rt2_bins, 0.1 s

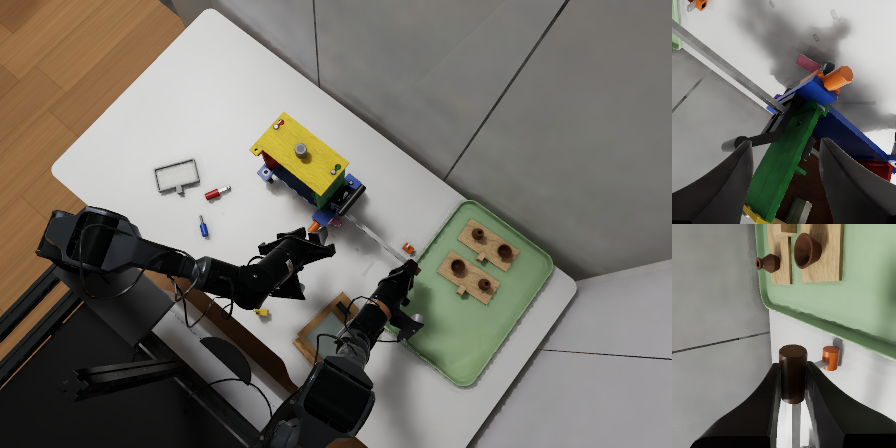R 414 -269 92, 87 1 -49, -49 0 -87, 18. L 329 -70 162, 71 4 -70, -49 75 -45, 47. Camera 204 -239 1191, 16 14 -98, 64 -77 0

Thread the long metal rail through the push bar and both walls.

0 128 130 128 128 128 128 255 128 128 128 128 128 128 131
